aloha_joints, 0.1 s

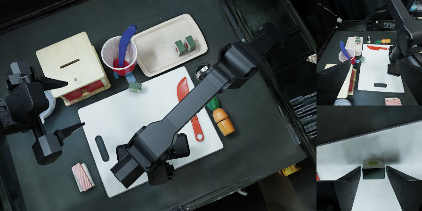R joints 14 140 122 -72 -1 -58, -142 -5 34, -1 0 -100, 26 97 0, 49. L joints 1 69 77 -46 0 0, -4 106 313, -1 -79 -61, -100 1 0, 86. Camera -195 7 870, 20 -10 -98, -44 -90 0
[0.022, 1.207, 1.347, -0.795, -0.005, 0.002, 1.00, 0.248, 2.438, 2.134, -1.261, -0.009, -1.007, 0.57]

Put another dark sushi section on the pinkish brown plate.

[0.022, 1.207, 1.347, -0.795, -0.005, 0.002, 1.00, 0.248, 2.436, 2.117, -1.247, -0.009, -1.010, 0.34]
